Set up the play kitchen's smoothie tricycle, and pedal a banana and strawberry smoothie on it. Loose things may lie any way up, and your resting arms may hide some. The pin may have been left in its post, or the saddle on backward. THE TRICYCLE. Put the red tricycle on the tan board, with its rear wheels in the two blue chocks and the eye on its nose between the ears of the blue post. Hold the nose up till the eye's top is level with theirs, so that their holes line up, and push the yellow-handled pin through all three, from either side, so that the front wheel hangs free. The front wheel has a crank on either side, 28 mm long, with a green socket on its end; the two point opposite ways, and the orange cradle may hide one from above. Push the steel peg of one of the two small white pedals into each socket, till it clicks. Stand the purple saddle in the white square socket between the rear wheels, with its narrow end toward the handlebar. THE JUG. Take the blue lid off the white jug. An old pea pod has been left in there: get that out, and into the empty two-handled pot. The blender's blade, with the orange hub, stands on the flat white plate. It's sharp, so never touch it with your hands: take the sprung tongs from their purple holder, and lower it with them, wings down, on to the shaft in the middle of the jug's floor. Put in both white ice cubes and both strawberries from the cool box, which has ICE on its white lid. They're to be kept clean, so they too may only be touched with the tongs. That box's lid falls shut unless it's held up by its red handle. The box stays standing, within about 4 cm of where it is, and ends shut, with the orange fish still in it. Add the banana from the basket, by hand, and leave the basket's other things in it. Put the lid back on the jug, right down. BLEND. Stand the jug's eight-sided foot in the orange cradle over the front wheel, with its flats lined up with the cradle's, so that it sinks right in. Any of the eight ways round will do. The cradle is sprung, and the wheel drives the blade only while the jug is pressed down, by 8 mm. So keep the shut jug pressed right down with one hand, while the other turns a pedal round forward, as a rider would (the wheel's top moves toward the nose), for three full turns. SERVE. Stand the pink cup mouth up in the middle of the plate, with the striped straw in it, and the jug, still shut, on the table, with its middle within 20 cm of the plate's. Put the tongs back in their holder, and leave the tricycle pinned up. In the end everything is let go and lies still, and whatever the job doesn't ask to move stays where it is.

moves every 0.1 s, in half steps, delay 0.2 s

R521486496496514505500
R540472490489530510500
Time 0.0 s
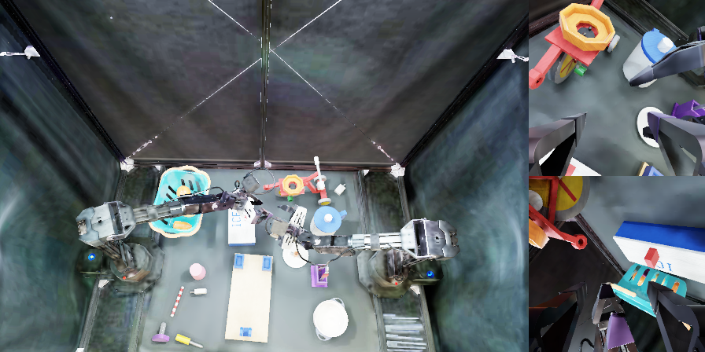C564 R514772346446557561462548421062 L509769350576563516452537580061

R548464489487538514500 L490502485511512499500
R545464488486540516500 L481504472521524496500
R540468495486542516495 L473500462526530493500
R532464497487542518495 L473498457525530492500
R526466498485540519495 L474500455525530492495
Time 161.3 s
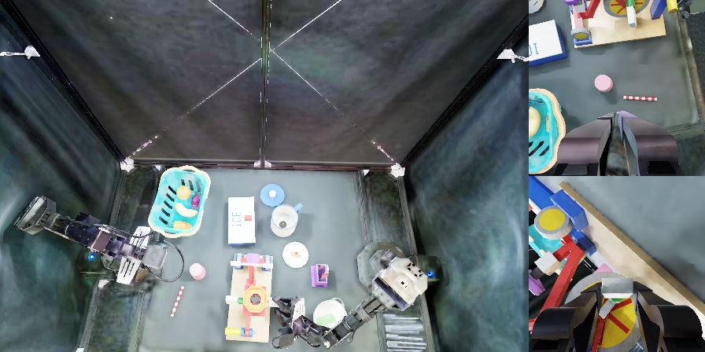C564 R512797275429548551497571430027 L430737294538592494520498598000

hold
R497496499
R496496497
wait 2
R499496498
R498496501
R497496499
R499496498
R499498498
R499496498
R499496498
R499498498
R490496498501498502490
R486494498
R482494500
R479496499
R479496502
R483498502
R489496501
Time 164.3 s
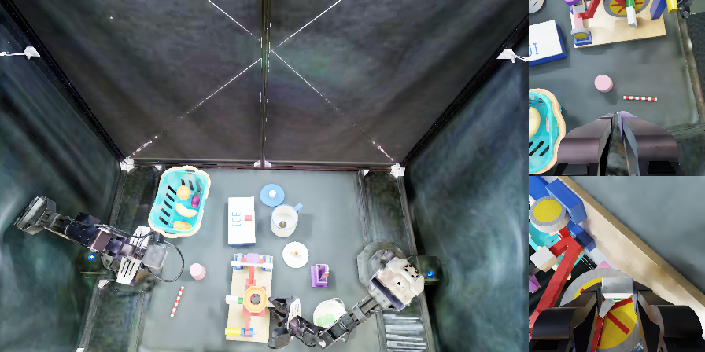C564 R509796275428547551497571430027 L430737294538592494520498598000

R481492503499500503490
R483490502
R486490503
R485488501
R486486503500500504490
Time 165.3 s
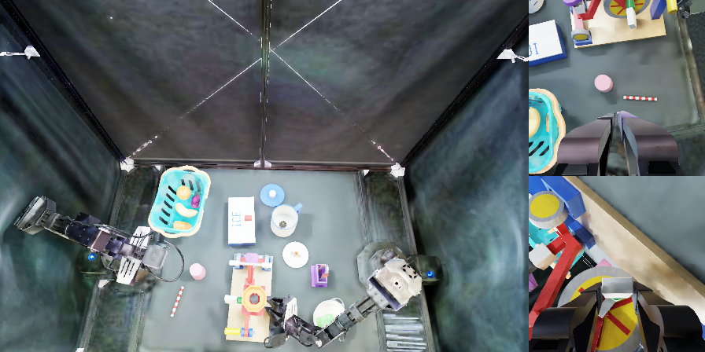C564 R506796275428547551497571430027 L430737294538592494520498598000

R504500498500500500490
hold
R503498496
hold
R503498496
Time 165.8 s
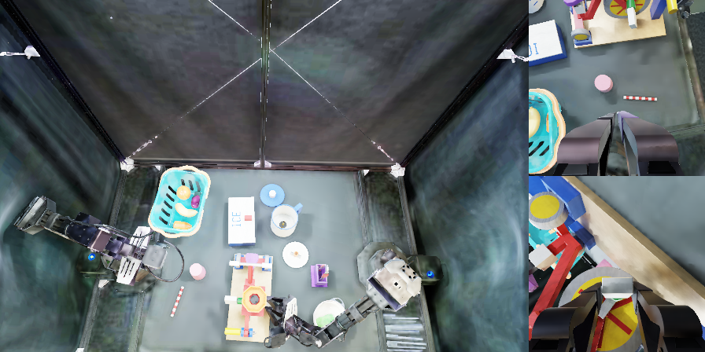C564 R506796275428547551496571430027 L430737294538592494520498598000

hold
R503498496
R503498496
R503498496
hold
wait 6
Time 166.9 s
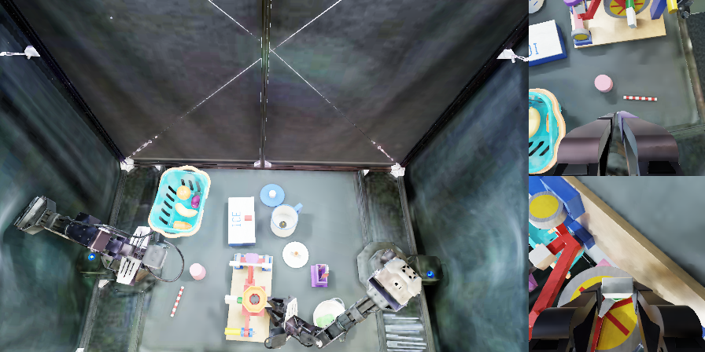C564 R506796275428547551497571430027 L430737294538592494520498598000

hold
R498498501500502500520
R498498501500502500520
R498500501500500500517
hold
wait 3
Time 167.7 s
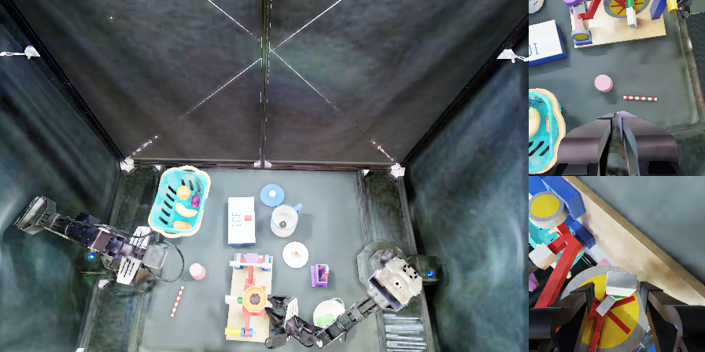C564 R506796275428547551496571430045 L430737294538592494520498598000

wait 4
R520488487
R545476470
R550470465
R554448474496500497500
R554426492493502495500
R559406514483504493500
R561404527478504491500
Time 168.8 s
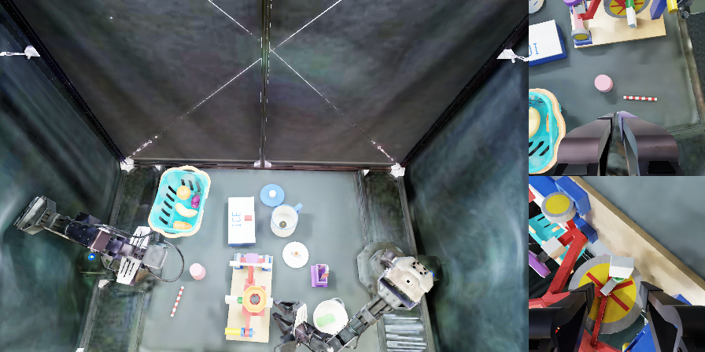C564 R514789270428548550497570429045 L430737294538592494520498598000

R569412538471504488500
R578424545468504485500
R575444549467506484500
R571464546468506485500
R559480535475506486500
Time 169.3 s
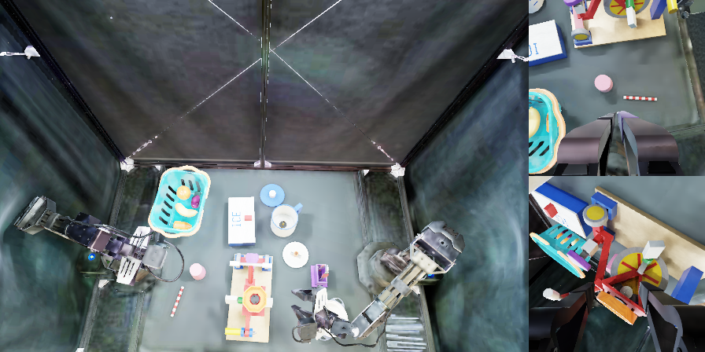C564 R528767276433562541500555417045 L430737294538592494520498598000

R559486535475504486500
R562490538474504484500
R554492535477504485500
R556496534475504486500
R564502537474504484500
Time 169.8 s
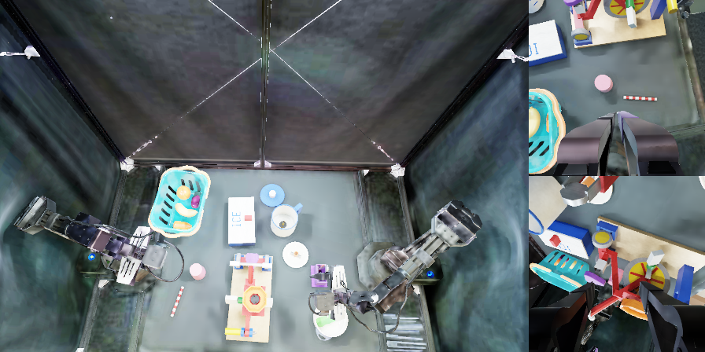C564 R542760285440575528501536407045 L430737294538592494520498598000

R552504531477504487500
R554522530477504485500
R554532530476504483500
R551536528477504485500
R537540519480504488500
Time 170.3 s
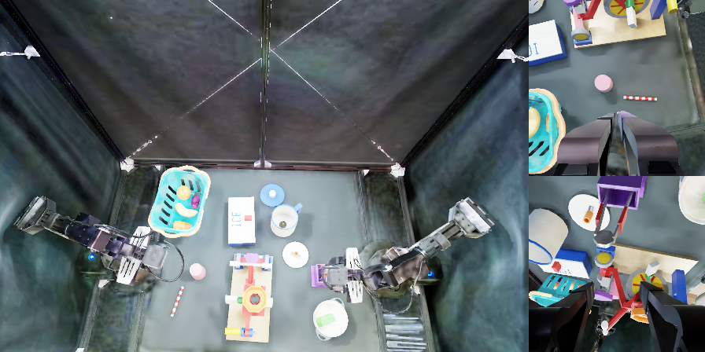C564 R555759293447584514501517401045 L430737294538592494520498598000

R525544509486502491500
R517544507491500491500
R513540504494498492500
R509532504494500492500
R508530503496500493500
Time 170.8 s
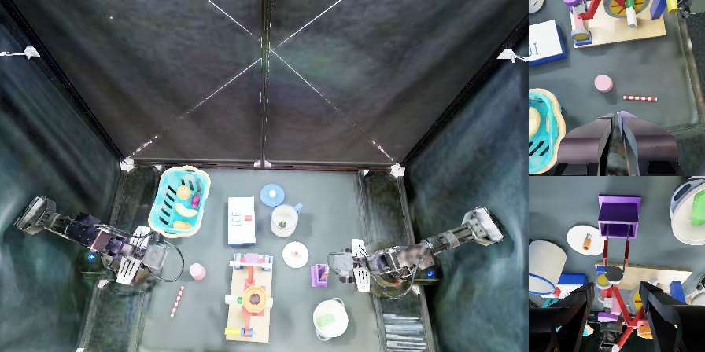C564 R562765297452587505499505400045 L430737294538592494520498598000

R505526502496500493500
R505526502496500493500
R505526502495500494500
R505524502495500496500
R502520499
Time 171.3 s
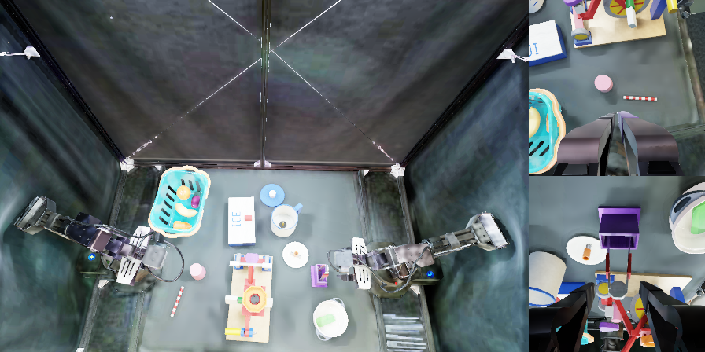C564 R565769299453588502499502400045 L430737294538592494520498598000

R498516496
R498514496499498494500
R496510497
R496512497
R498512496
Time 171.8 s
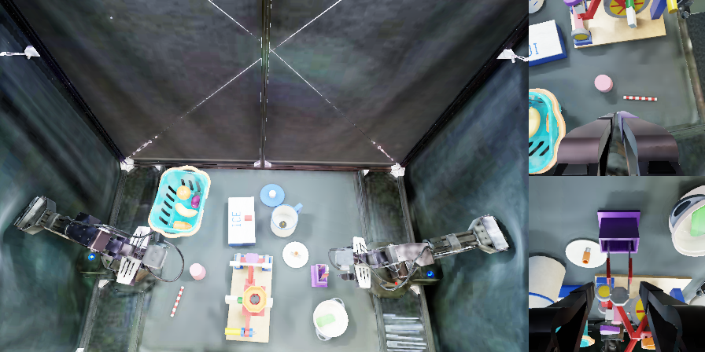C564 R565770299453588501499501400045 L430737294538592494520498598000

R498512496
R498512496
R496512497
R496512497
R498512496
R498512496
R496512497
R496510497
R498512496
R498512496
R496510497
R496512497
R496510497
R498512496
R496512497
R496512497
R496512497
R496510497
R498512496
R498512496
R496510497
R496512497
R496512497
R498512496
R496512497
R496512497
R496510497
R498512496
R498512496
R487540496502500490500
R475564495502500487500
R478560496501498488500
R480558497501498493500
R479556499
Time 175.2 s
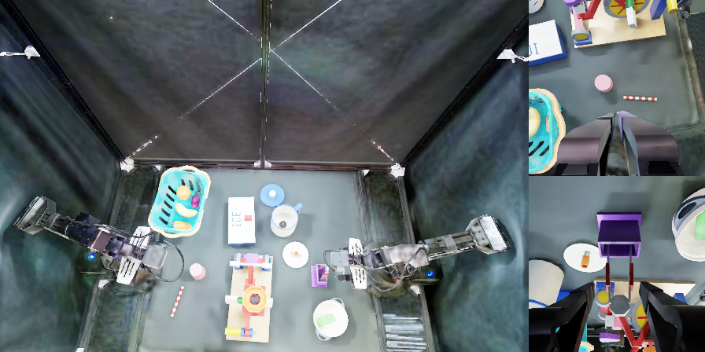C564 R563775299455590502499501400045 L430737294538592494520498598000

R481552498
R484546499499500494500
R487542500499500494500
R489538501
R491534500
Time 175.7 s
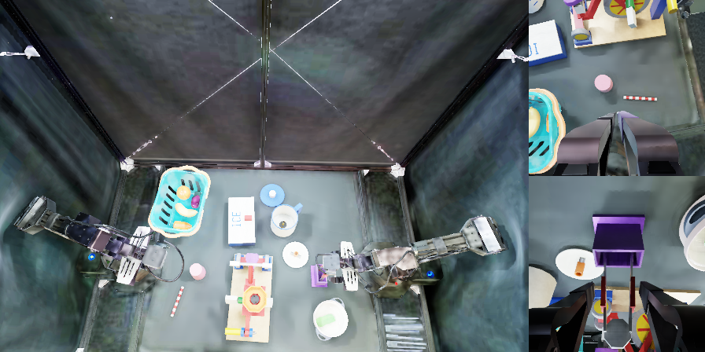C564 R559783299456590502500501400045 L430737294538592494520498598000

R492532497
R495532498
R497524499
R500518500
R500516500
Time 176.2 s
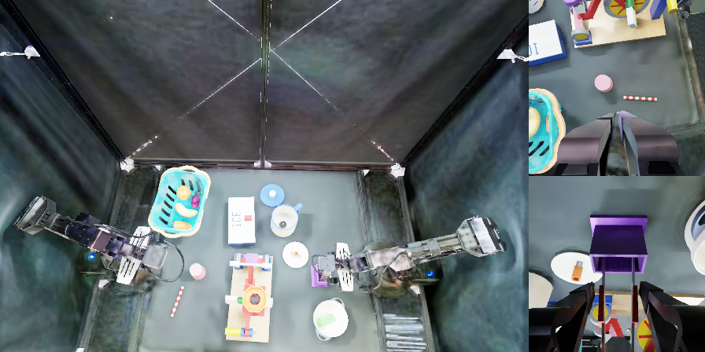C564 R557787299456590501500501400045 L430737294538592494520498598000

R500508500499502498500
R500502500
R502504499499500498486
R502508499499500498486
R499508498499500498491
R499510498
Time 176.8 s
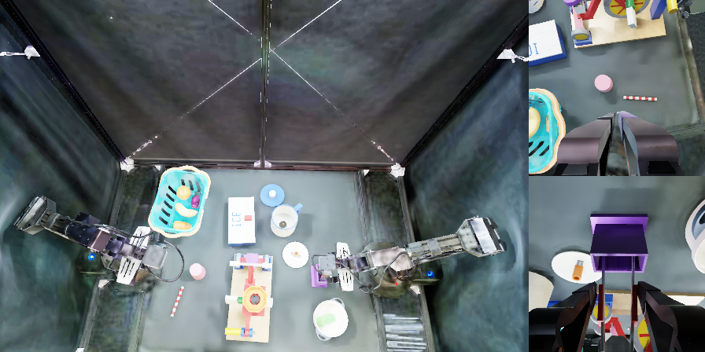C564 R557787299455589501499501400038 L430737294538592494520498598000

R502512499
R502512499
R502512499
R502512499
R502512499
R499512498
R500512500
R502512499
R502510499
R501510497
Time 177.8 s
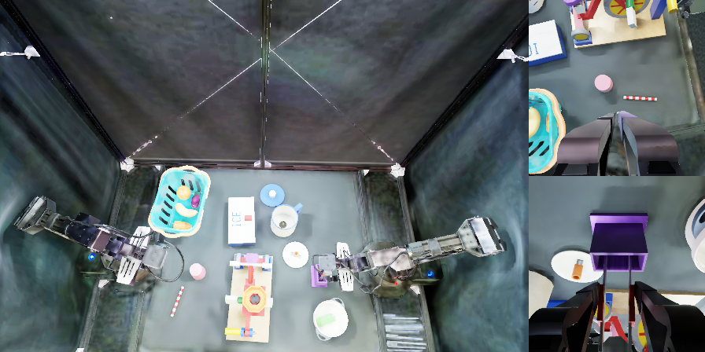C564 R557787299455589501499501400034 L430737294538592494520498598000

R502510499
R500510500
R500510500
R502510499
R501510497
R501510497
R500508500
R501508497
R502476499
R500442500
R496416500
R493410499
R485420506499490503500
R474430516499478503500
R463456528498470501500
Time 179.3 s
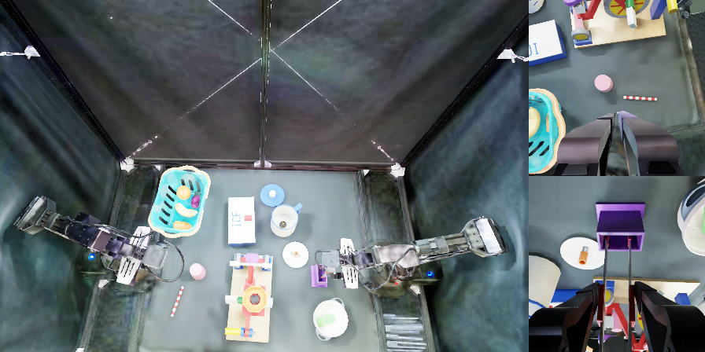C564 R558774299456590501500502400034 L430737294538592494520498598000

R454478533497464499500
R450498535496462497500
R448506534495460498500
R448512534493460499500
R448514534494460501500
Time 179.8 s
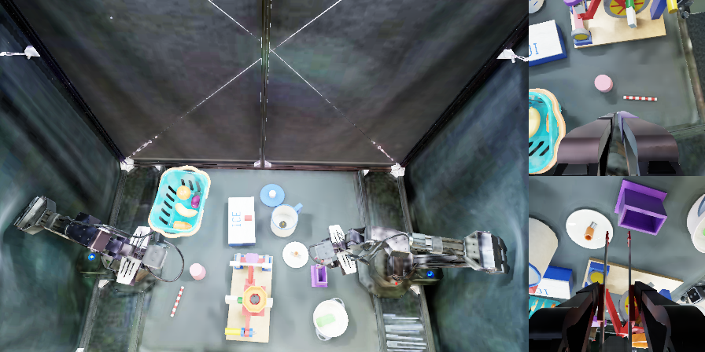C564 R551768307458590491528504404034 L430737294538592494520498598000

R450518533494462501500
R454518528496466500500
R464514521496474500500
R470514516496480502500
R473514514496484502500
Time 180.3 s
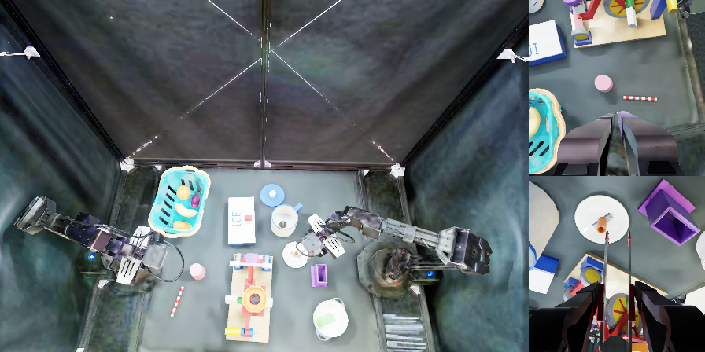C564 R542772314464591478556502417034 L430737294538592494520498598000

R477512512496488502500
R480510510496490502500
R480508506496490502500
R482508505496492502500
R483508507496492502500
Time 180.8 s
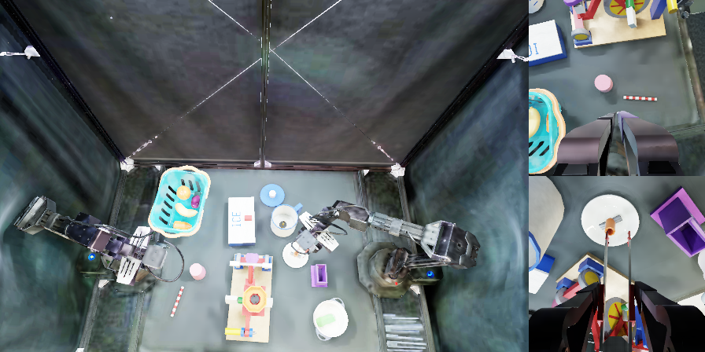C564 R539776317467591473566501425034 L430737294538592494520498598000

R483506507496492502500
R485502506
R488498504
R489496501
R490496498
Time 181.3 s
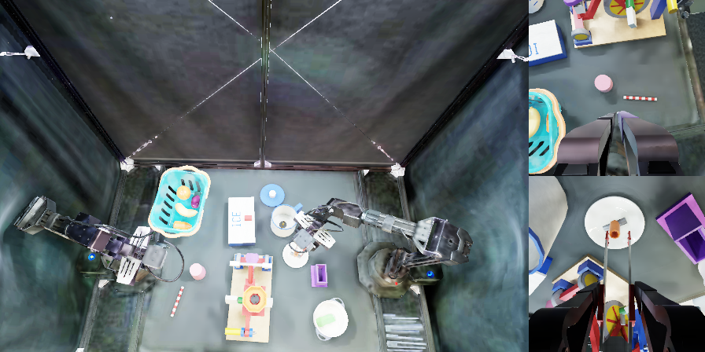C564 R537779318470591471570500429034 L430737294538592494520498598000

R491494500
R492494497
R492494497
R492494497
R491494500
R491494500
R493498499
R496498500
R496496500
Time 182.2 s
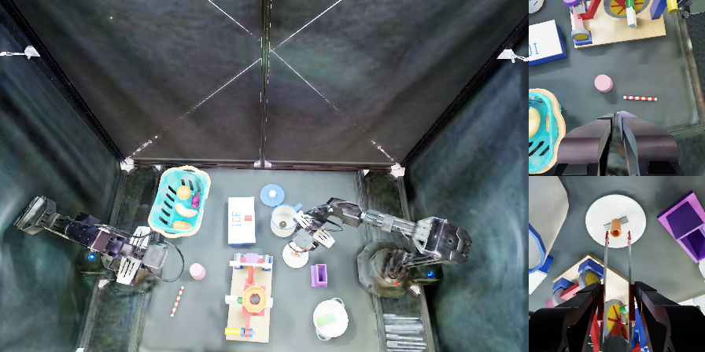C564 R537778318469590470570500429034 L430737294538592494520498598000

R496496500
R496496500
R496498500
R494498501
R496496500
R495498498
R496496500
R493506499
R493516499498502505500
R494528497
R499534494496500502500
R501530493
R503528494
R503524492
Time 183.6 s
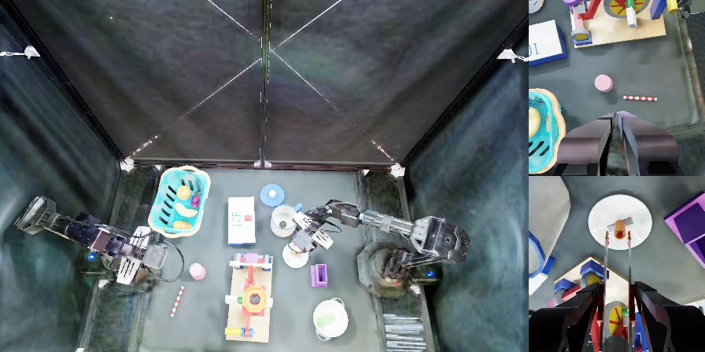C564 R535782318467589470570503429034 L430737294538592494520498598000

R502524495
R502524495
R502518495
R503514494
R503508494
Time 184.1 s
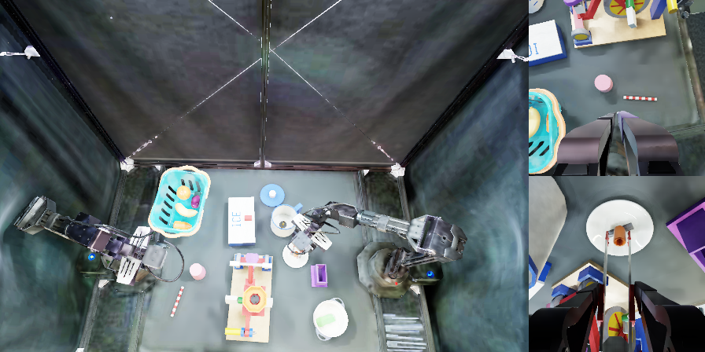C564 R535786318466589470570502429034 L430737294538592494520498598000

R504504495
R504502500
R503502501499500498466
R502502499499500498466
R500502500499502498471
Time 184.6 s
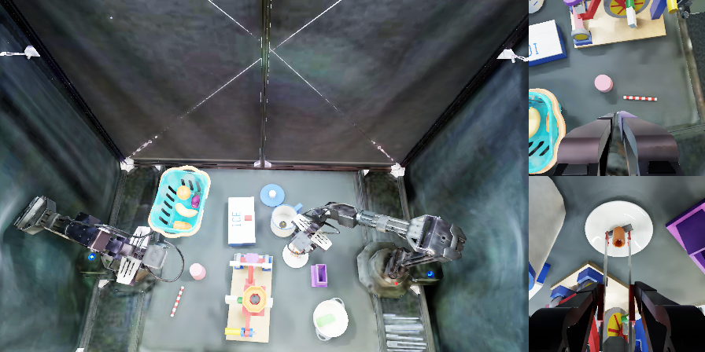C564 R535786318467589470570502429032 L430737294538592494520498598000

R502502499499500498471
R500502500500500500472
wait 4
R500468500
R501434502
R495396512498506501490
R489376522501508502490
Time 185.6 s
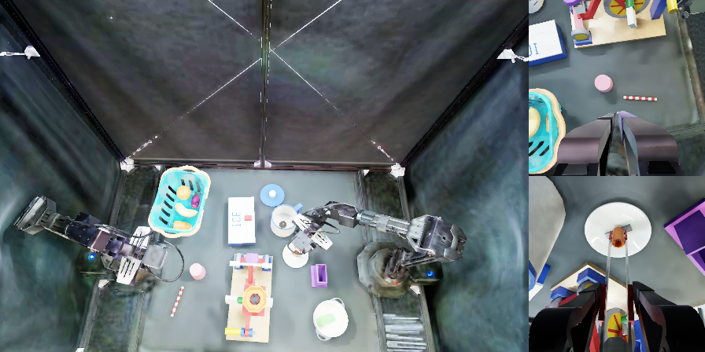C564 R536784318468590470570501429030 L430737294538592494520498598000

R483370536501514502490
R480370544501516502490
R474380563502524504490
R469392575501528502490
R467424580501530502490
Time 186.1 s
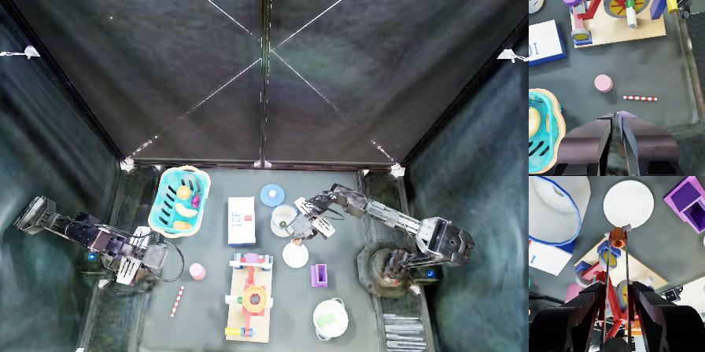C564 R533759325465590473563501422030 L430737294538592494520498598000

R466450578501528502490
R469466570499526503490
R478478545499516503490
R486502530501510502490
R488518520501508502490
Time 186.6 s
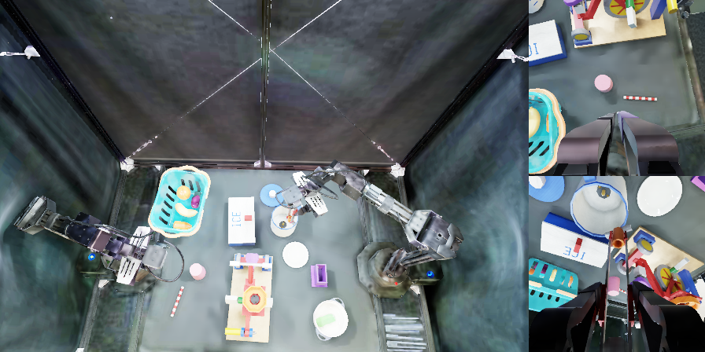C564 R527747341460590481545501411030 L430737294538592494520498598000

R489526517501508502490
R494530514498508501490
R495526512498506501490
R497522511
R497518506497504499490
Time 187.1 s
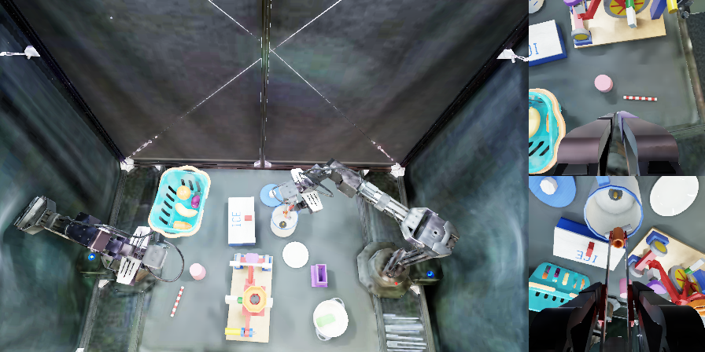C564 R525750346458590485540503408030 L430737294538592494520498598000

R497516506
R497516504
R498516505498504501490
R499512503
R498504501
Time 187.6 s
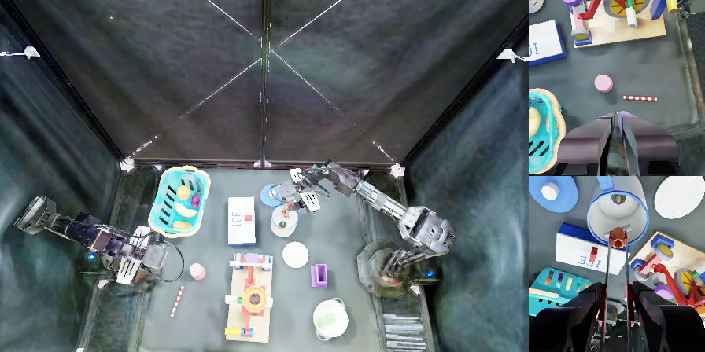C564 R524754347458590485538502408030 L430737294538592494520498598000

hold
hold
hold
hold
hold
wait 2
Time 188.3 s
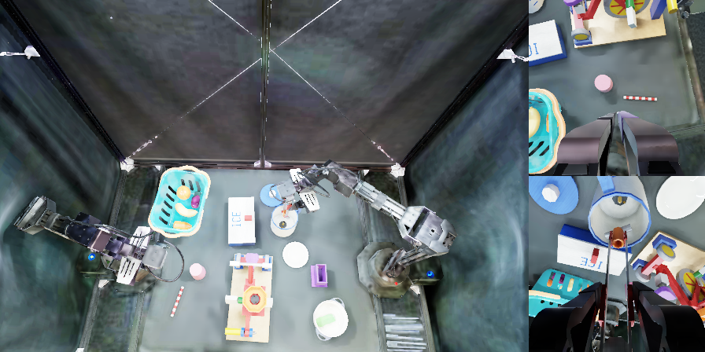C564 R524755348458589485537502407030 L430737294538592494520498598000

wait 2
R500502496
R500504491501498502490
R498532492
R498556492
R496544493
R496544493
